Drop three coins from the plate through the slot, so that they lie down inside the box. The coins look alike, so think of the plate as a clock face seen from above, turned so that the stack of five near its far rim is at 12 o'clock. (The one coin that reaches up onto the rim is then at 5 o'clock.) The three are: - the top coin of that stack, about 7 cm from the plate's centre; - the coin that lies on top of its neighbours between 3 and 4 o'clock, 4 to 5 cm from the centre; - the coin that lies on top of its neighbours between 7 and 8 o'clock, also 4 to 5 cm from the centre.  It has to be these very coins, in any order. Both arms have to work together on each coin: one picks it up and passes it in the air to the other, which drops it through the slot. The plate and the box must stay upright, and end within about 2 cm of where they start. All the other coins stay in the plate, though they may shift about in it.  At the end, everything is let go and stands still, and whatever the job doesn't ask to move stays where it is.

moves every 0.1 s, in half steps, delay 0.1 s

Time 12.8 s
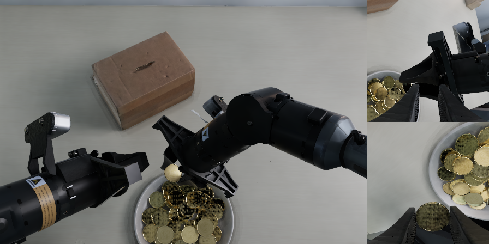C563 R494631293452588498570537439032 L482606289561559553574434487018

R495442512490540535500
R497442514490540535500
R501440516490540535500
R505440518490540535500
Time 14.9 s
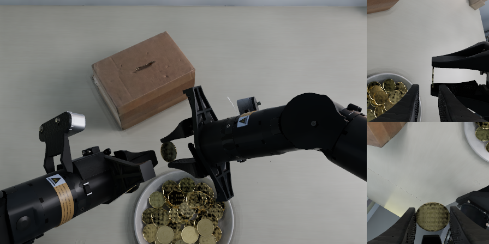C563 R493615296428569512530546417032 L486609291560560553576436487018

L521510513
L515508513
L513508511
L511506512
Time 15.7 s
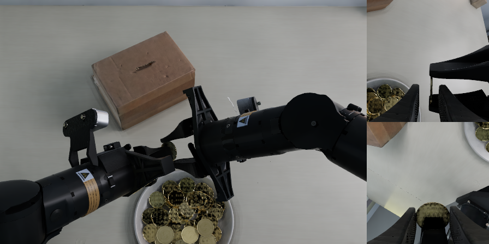C563 R493615296428569512530546417032 L491613295560560553576436487018

L500500502500500498482
L500500502500500498482
L500500502500500498495
hold
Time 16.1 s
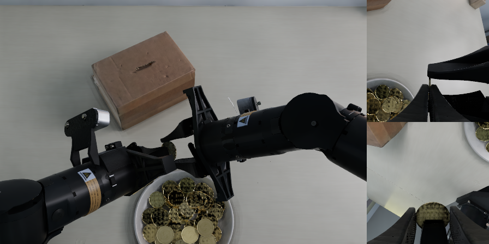C563 R493615296428569512530546417032 L491613295560559553575436487000

hold
hold
hold
hold
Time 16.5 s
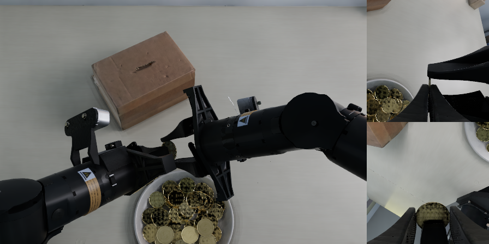C563 R493615296428569512530547417032 L491613295560559553575435487000

hold
hold
R500500498498500500509
R500500498498500500509
R500500498498500500505
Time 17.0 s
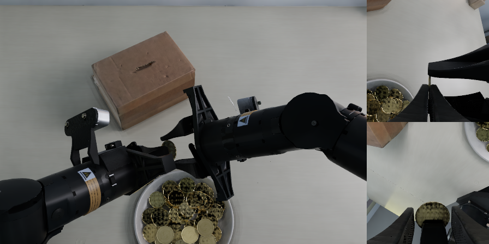C563 R493615296428569513530546417038 L491613295560559553575435487000

hold
hold
hold
R515500483498494490500 L493498528507498514500
R531502467493488482500 L487498559513496527500
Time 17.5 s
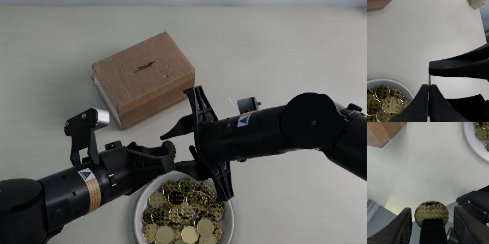C563 R493615296429569512530545416041 L491614296559560554576437486000

R528526455491482472500 L481498577516498539500
R518548451490480466500 L478498579514498541500
R507540468495486474500 L484498553507500532500
R503550470495484470500 L482502551505502532500
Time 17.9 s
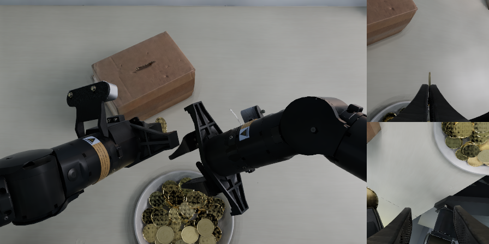C563 R498619289438579502543535417041 L488614307547566559587453483000

R504560466494482466500 L479504559504504536500
R512570459496478458500 L473508569502508542500
R518574459498478456500 L469510569498512544500
R522570465500478454500 L469512565494516544500
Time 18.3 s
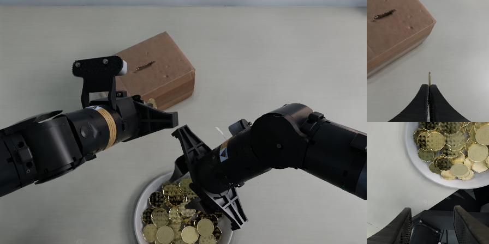C563 R499629282454589493557523421041 L483615317533573560594473480000

R525566469502480454500 L469514561492520542500
R529562477506480454500 L471514559488526539500
R531560481510482454500 L473516557486528535500
R531556487514482453500 L474514553483534529500
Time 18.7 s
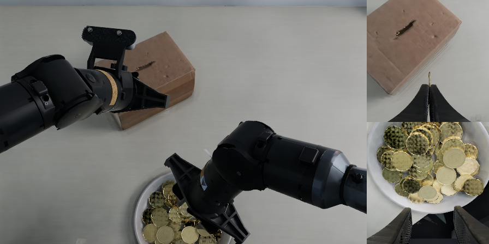C563 R504641276482598490570506429041 L476618330520584551595497468000

R532556493516482455500 L476514551483536525500
R524566499514486465500 L480512549483540519500
R516578501511490475500 L484510547485542513500
R508560504507494488500 L491504530488532507500
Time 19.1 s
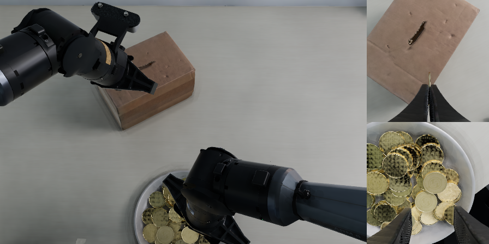C563 R508650274504600496576494435041 L471621339518591539586505449000

R504538504504496494500 L493502530490534502500
R500516504 L492502536492536500500
R502510502 L495500528494530498500
R502508502 L495498526496530496500
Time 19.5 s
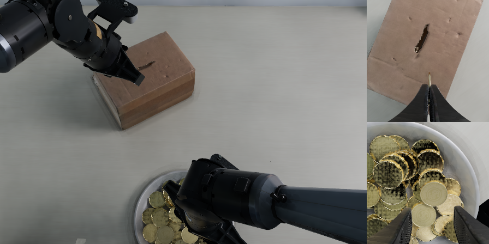C563 R508654275505600497576494435041 L468623344522593530575504434000

R502508502 L497496526496528494500
R500506502 L495496528498530494500
R500504500 L501494518500520496500
L503494514500518494500
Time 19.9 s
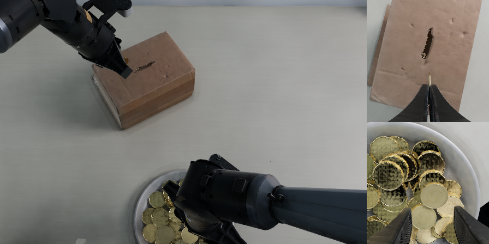C563 R508655275506600497577493436041 L466623349527593525565502424000

L503492514500516494500
L501492516500518494500
L501492516502516494500
L503492514502516492500
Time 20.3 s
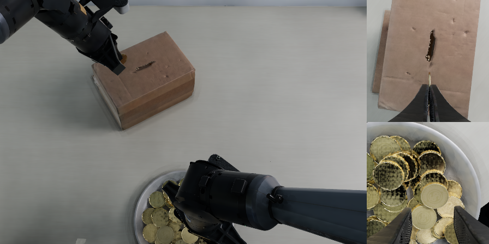C563 R508655275506600498577494436041 L465623351530593523559501419000

L503492514502516492500
L504492510500512494500
L508492506500506494500
L510492502
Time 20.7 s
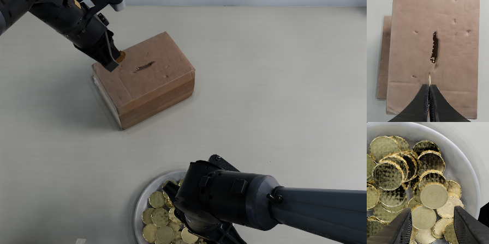C563 R508655275506600498577493436041 L464623353533592521554500416000

L510492500
L508492502
L508492502
L506494502
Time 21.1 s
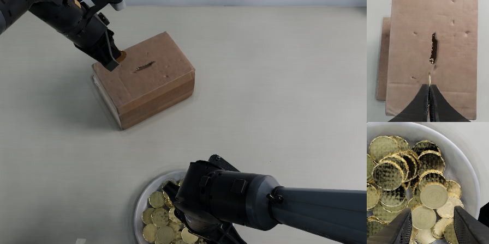C563 R508655275506600498577493436041 L465623353534592521554499416000

L504496500
hold
hold
hold
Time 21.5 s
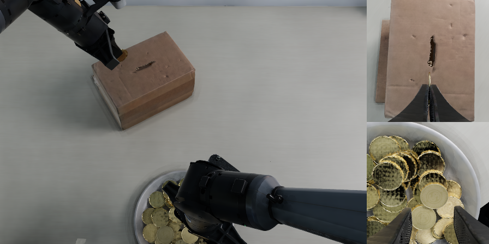C563 R508655275506600498577493436041 L466622353536591521553499415000

L523508511500502502500
L541514520
L537514518
L537516514
L533514515
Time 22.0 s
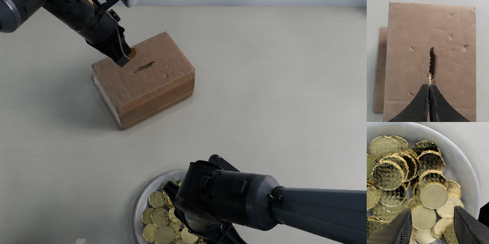C563 R508655275506600498577493436041 L470624356536591520552498415000

L531512515502502502500
L529510513
L523508511
L514510509
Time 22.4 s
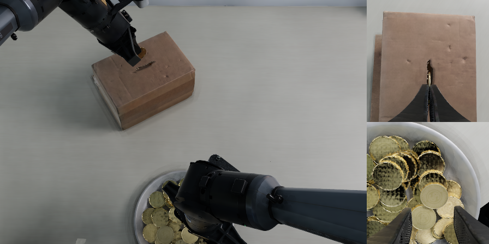C563 R508655275506600498577493436041 L475626358536591519551498414000

L510512508
L508516508
L508516508
L508516506
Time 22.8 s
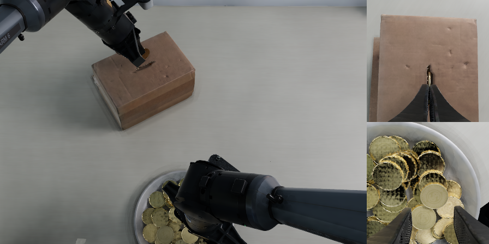C563 R508655275506600498577493436041 L476628359536591519551498414000

L506514502
L504510500
L502508498
L502508498
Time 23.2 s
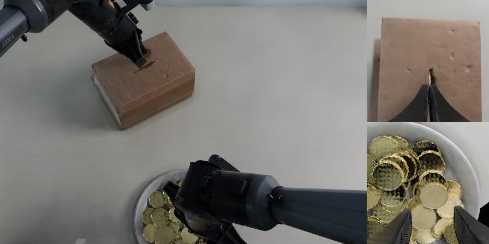C563 R508655275506600498577493436041 L477629359536591520551499414000

L502508498
L502508498
L500504500
hold
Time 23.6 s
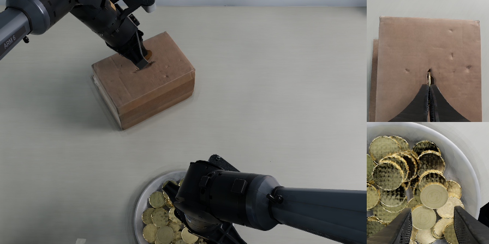C563 R508655275506600498577493436041 L477630359536591520551499414000

hold
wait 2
R504520500 L502502500
R506534500502500502500 L504504498
R506540500 L504504498498498500500
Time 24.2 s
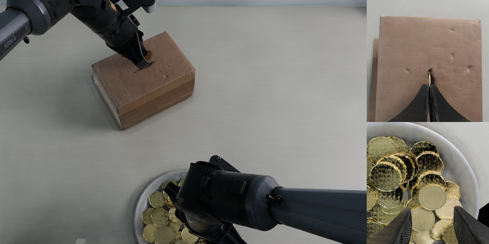C563 R509656275507600497577493436041 L477630359535591520552499414000

R502536500 L504510498
R498530502 L502514500
R498520500 L500514500
R498512500 L500516500
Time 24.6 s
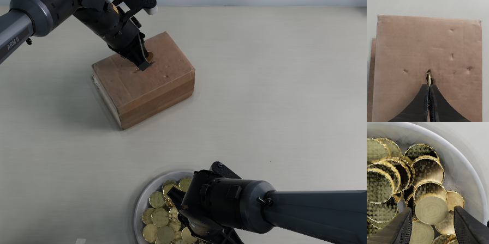C563 R510662274506600498577494436041 L478632359535592520552499415000

R500504500 L500516498
L500514498
L502514500
L502516500
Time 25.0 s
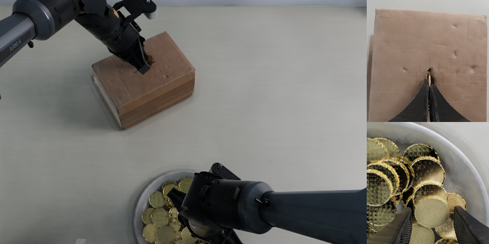C563 R510663274506600498577494436041 L477634359534592520553499415000

L504512500
L504508500
L504504500
L504500498
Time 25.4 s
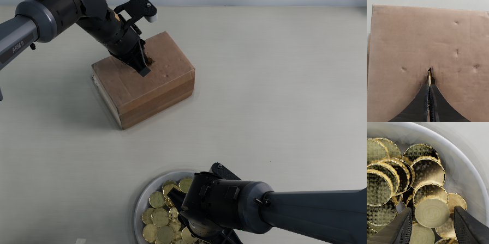C563 R510663274506600498577495436041 L477636359534592520553499415000

L504500498
hold
hold
hold
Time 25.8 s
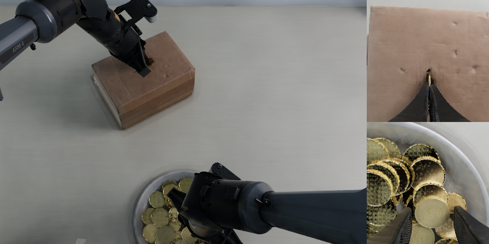C563 R510663274506600498577495436041 L477636359535592520553499415000

hold
hold
R498500500500500500490 L500500500500500500518
R498500500500500500490 L500500500500500500518
